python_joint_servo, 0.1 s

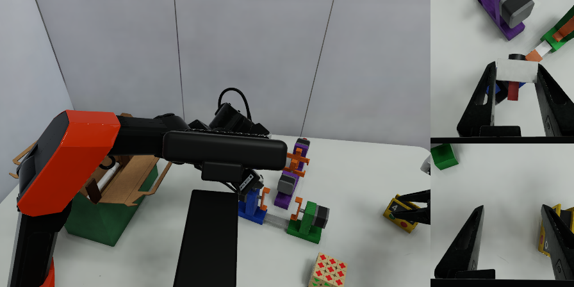R joints -35 103 -72 59 49 -90, 280 -383 110, 44 60 -67, 80 -59 -1, 53. L joints -54 114 -94 23 -1 3, 299 -60 130, 39 -57 -72, -82 -58 1, 34. Camera -154 -37 593, 77 10 -63, 13 -99 0
right.servo_j([-0.619, 1.790, -1.264, 1.036, 0.862, -1.576])
right.gripper.move(0.053)
left.servo_j([-0.936, 1.981, -1.641, 0.402, -0.009, 0.044])
left.gripper.move(0.034)

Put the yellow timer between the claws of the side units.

right.servo_j([-0.689, 1.838, -1.322, 1.017, 0.848, -1.565])
left.gripper.move(0.000)
